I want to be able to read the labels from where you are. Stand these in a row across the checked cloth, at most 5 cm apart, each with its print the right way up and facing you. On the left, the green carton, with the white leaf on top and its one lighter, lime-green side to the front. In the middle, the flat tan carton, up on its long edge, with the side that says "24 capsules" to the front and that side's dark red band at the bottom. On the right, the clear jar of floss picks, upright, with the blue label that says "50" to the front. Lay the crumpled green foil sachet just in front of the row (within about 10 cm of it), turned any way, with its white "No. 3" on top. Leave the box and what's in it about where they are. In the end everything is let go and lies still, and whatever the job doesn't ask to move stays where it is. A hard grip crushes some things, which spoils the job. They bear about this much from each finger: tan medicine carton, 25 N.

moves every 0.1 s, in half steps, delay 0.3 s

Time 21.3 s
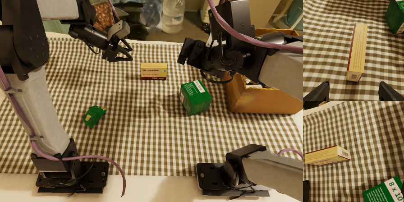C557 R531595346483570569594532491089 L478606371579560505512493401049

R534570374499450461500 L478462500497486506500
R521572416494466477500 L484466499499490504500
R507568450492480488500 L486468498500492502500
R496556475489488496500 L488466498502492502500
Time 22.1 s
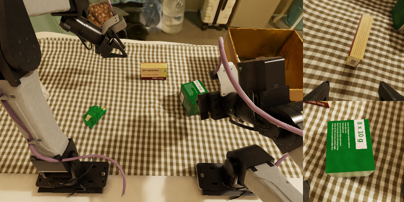C557 R543606320483573567596499526089 L473603370573568509524486404049

R490514490497494504500 L490466500504494501500
R490514490497494504500 L490466500504494501500
R490514490497494504500 L490466500504494501500
R490514490497494504500 L490468500504494501500
R492514490497494504500 L492478501
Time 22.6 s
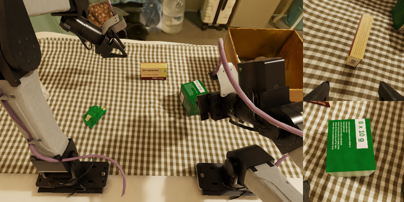C557 R542606320482573567596498527089 L473603370573568509525486404049

R491512492497494504500 L496492501
R491510492497494504500
R491510492498494502500
R493510493498494502500
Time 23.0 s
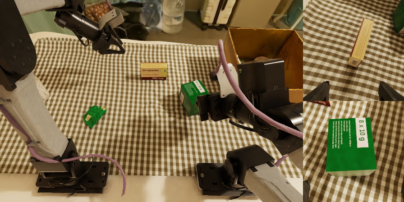C557 R542607320482573566596499527089 L472599370572568512527488404049

R493510493498496502500
R493510493
R493510493
R495510493
R495510493
R495510493
R495510493
R495510495
R495506495
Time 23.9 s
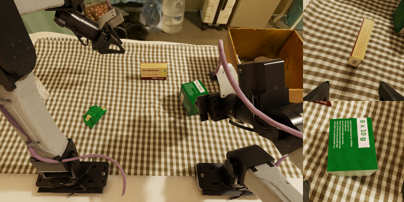C557 R542607320481573566596499528089 L472599370572568512527488405049

R494504497
R494500497
R494502497
R496502497
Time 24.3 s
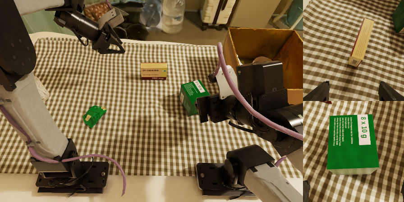C557 R542608319481573566596499528089 L472599370572568512527488405049

hold
hold
R491506515500496502500
R485512530502492502500
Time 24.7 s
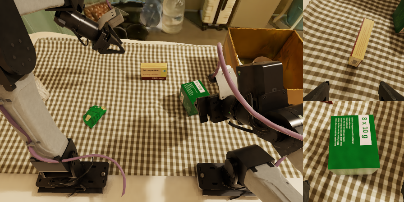C557 R542608319481573566596499529089 L472599370572568512527488405049

R481524541504492503500
R482532548504494501500
R483532550508498501500
R483528554510498502500
R485528552512500502500
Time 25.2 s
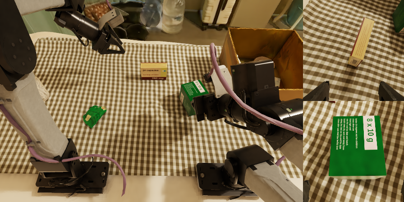C557 R540612322479574564595500531089 L472599370572568512527488405049

R485530552510502502500
R489536539504502501500
R494540525498502500500
R497522516
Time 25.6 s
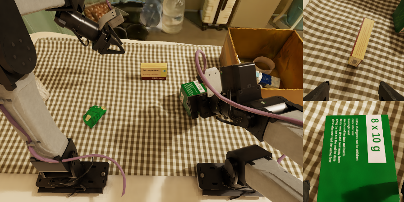C557 R538620328479575563595501532089 L472599370572568512527488405049

R498504514
R498494512506502501495
R501496508504502501495
R501500504500502500490
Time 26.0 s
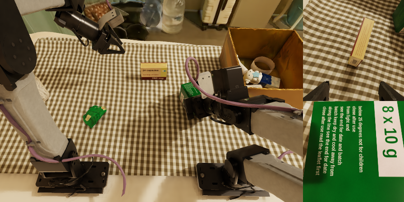C557 R537627330479578560595501532089 L472599370572568512527488405049

R502502502500502500490
R502502502500502500490
R502502500498502500490
R502502500498502500490
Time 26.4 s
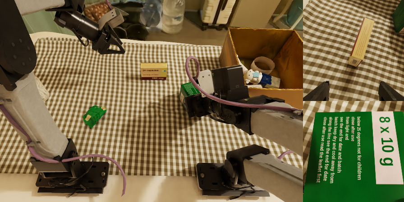C557 R537626331479576562595500532079 L472599370572568512527488405049

R502504500498502500490
R502502500498502500490
R502502500498502500490
R502504500498502500490
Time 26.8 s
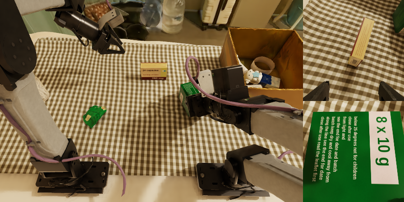C557 R537626331479576562595500532072 L472599370572568512527488405049

R502502500498502500490
R502502500498502500495
R502504500498502500495
R505488497496502497495 L498500477494496509500
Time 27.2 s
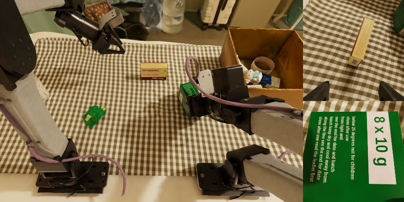C557 R537626331479576562595500532069 L472599370572568512527488405049

R505472493495502495505 L495500457487492518500
R498438502508494491500 L489478423485486530500
R489406516522486488500 L481450397486482536500
R469398529543472483500 L481412377491480543500
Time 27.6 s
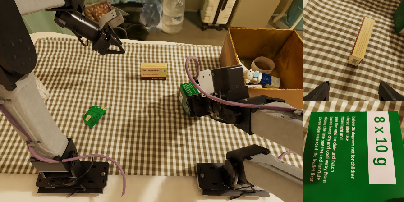C557 R537626331479576561595500532069 L471600370571570512529487405049

R456408531559462478500 L478394368494476548500
R445426527565454475500 L472398365493472552540
R441432526571454476500 L468406369493468552540
R437436526573452478500 L478426391498470546522
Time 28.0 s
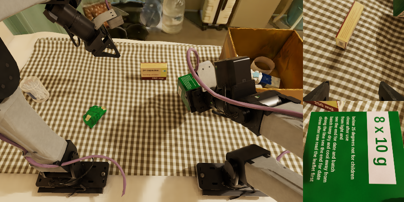C557 R534614332475569568591493541069 L469591357557581514539488409049

R431430525576450481500 L492446405505472541500
R429422524580450481500 L504490440503484527500
R425416522584448484500 L511520471502492513500
R424416517584446486500 L503528494501494506500
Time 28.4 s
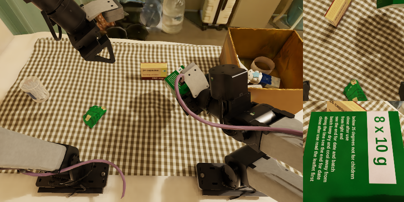C557 R525610333463553576576469558069 L468575338536591519549499413089

R425418511584446486500 L501520504
R428416508586446486500 L503502509508498501500
R430412504587448489500 L503498507508500499500
R431414502587448489500 L503500505508500499500
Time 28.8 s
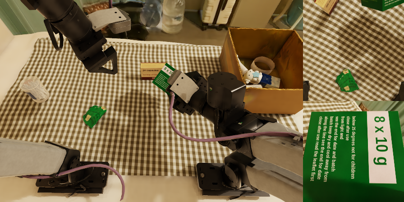C557 R516607335448535578555444562069 L469577331527594518552501415089

R431414502587446489500 L504498503506500499500
R433428501583446488500 L502496502506500499500
R435436499580444485500 L502494500506500499500
R433442501578444485500 L502494500506500499500
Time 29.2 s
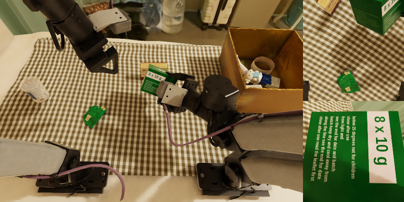C557 R506606335430522569531423556069 L469578332527594519553502415089

R436450497576444485500 L502494500506502499500
R438462497570444484500 L502494500506502499500
R440472496566446481500 L502494500506502501500
R445472499562450484500 L502494500506502501500
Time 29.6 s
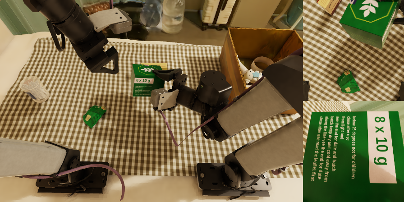C557 R497604336416512552510408537070 L469578332527594519553502415089

R451478502553456485500 L502494500506502499500
R464486506539468488500 L500494500506500499500
R474488510528480491500 L500494500506500499500
R486496508515488494500 L500494500
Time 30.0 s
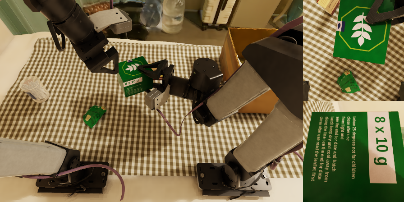C557 R488599337405506532497400507070 L469578332527594519553502415089

R493502507507494495500 L500494500
R497504506 L500494500
R499504508 L500496500
R499500508
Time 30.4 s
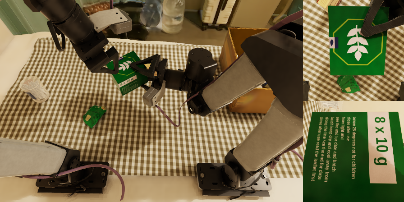C557 R484596337403505523493401492070 L469578332527594520553503415089

R498498510
R498498510
R498498510
R498498510
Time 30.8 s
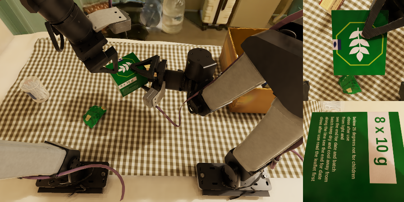C557 R484597337403506522492401492070 L469577332527594522553504415089

R498498510
R498498510
R499500508
R499502506
hold
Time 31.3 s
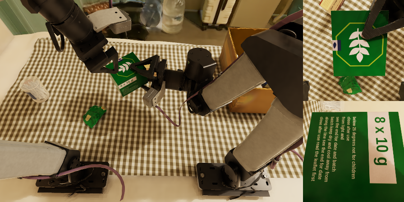C557 R484597337402506521492401491070 L469577332527594522553505415089

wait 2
R500500500 L505510507504498503500
L509520516507494505500
L513534520508494503500
L514540525508494501500
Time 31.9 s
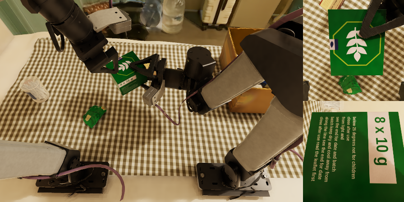C557 R484597338402506521492401491070 L469577333527594522553505415089

L514544527508496499500
L518546527506498499500
L518548527506498499500
L518550527504498499500
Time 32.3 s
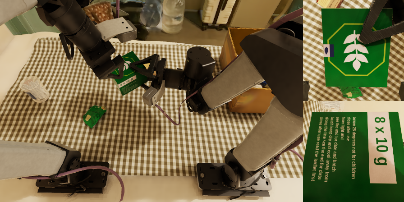C557 R484597338403506521492401492070 L471584334524594523554506416089

L513550518500498500500
L510546512496498501500
L507530509
L505516509
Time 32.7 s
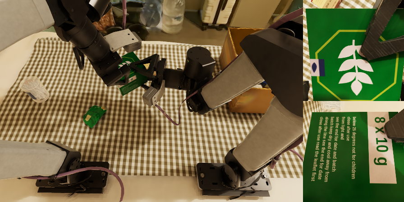C557 R484597338403506521492401492070 L473592335524594523554507416089

L503508509500500500495
L501506506500500502495
L499508504498500502490
L500508502498500502490
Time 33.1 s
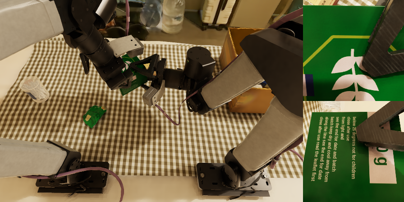C557 R484597338403506521492401492070 L474596336524595522554506416088

L500508502498500502490
L497508504500500502490
L497506506500500502490
L497506506500500502490
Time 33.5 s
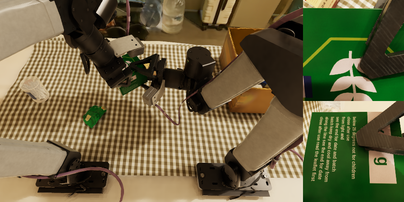C557 R484597338403506522492401492070 L474596336524594523554506416077

L497506504500500502495
L497506504498500502495
R500498498502500500520 L497506506500500502495
R500498498502500500520 L497506504500500502505
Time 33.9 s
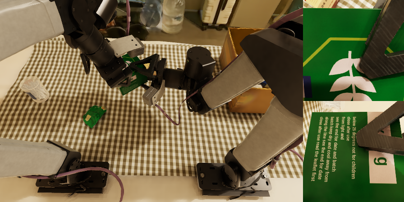C557 R484597338403506522492401492070 L475596336524594523554506416075

R500498498502500500513 L497506504
L499504506
L499502506
L501502506
